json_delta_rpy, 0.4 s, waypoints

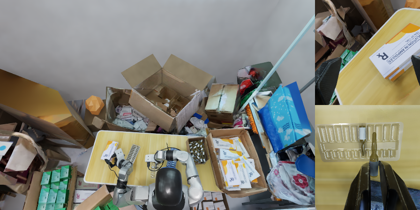R 228 66 70, 0 11 -99, 100 0 0, 9. L 235 382 144, 46 81 -36, 66 -58 -48, 81. Camera -87 45 1249, 57 3 -82, 5 -100 0

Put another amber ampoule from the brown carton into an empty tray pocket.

{"right": {"position": {"x": -3.1, "y": 0.3, "z": -2.0}, "rotation": {"roll": 0.3, "pitch": 0.5, "yaw": -0.2}, "grip": 0.02}, "left": {"position": {"x": -0.1, "y": 0.2, "z": -0.2}, "rotation": {"roll": 0.0, "pitch": 0.1, "yaw": 0.1}, "grip": 1.00}}
